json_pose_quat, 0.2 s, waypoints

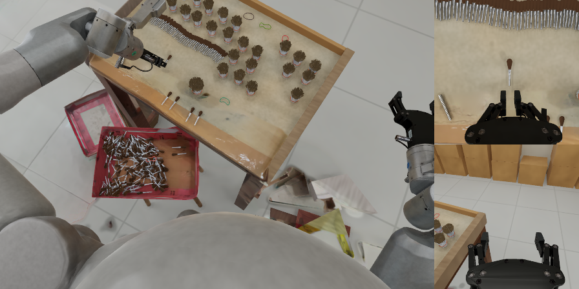R 568 -231 199, 95 15 -27, 16 -99 1, 69. L 499 414 50, 42 -4 -90, -10 -100 0, 12. Camera 114 41 791, 29 13 -95, 42 -91 0
{"right": {"position": [0.568, -0.231, 0.199], "rotation": [0.046, -0.794, -0.066, -0.603], "gripper": 0.069}, "left": {"position": [0.499, 0.414, 0.050], "rotation": [0.012, 0.975, -0.046, 0.218], "gripper": 0.012}}

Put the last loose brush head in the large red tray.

{"left": {"position": [0.513, 0.412, 0.038]}}
